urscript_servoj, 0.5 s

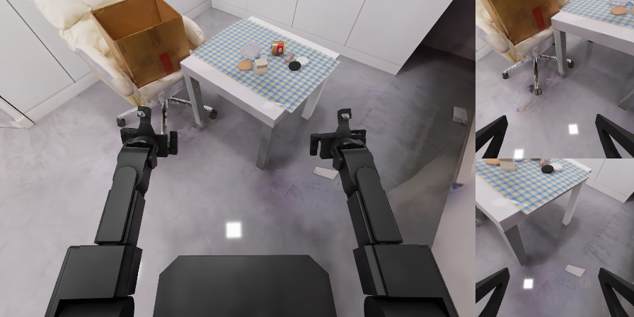R joints -5 7 0 -84 1 1 33, 605 -263 120, 84 -8 -54, 0 -99 14, 99. L joints 6 -8 0 85 0 -1 -33, 609 269 130, 85 8 -53, 1 -99 -13, 99. Torso joints 155. Base. Camera 220 25 647, 50 0 -87, 0 -100 0
servoj([-0.0936, 0.1303, 0.0018, -1.4717, 0.0091, 0.0088, 0.5739]) # right
rq_move(2) # right
servoj([0.0985, -0.1427, 0.0045, 1.4835, 0.0070, -0.0102, -0.5744]) # left
rq_move(3) # left
set_torso([0.155])
set_base([0.000, 0.000, 0.0000])

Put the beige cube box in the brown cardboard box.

rq_move(0) # right
set_base([0.019, 0.015, -0.0296])
